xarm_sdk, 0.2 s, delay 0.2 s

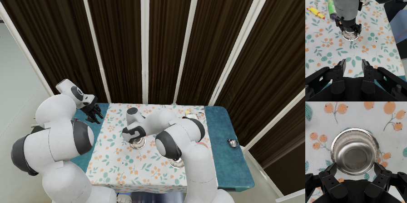R 488 132 37, -1 0 -100, -91 40 1, 85. L 479 356 264, -6 -48 -88, -100 9 3, 38. Camera -123 -19 1113, 69 3 -73, 7 -100 3
right.set_servo_cartesian([488.1, 132.3, 37.5, 179.5, 0.0, -113.9])
right.set_gripper_position(847)
left.set_servo_cartesian([479.3, 355.9, 264.3, 178.3, -28.7, -94.1])
left.set_gripper_position(378)

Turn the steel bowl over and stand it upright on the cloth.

right.set_servo_cartesian([488.5, 126.6, 38.0, 179.8, -0.2, -121.4])
right.set_gripper_position(848)
left.set_servo_cartesian([479.4, 356.0, 264.5, 178.3, -28.8, -94.1])
left.set_gripper_position(380)
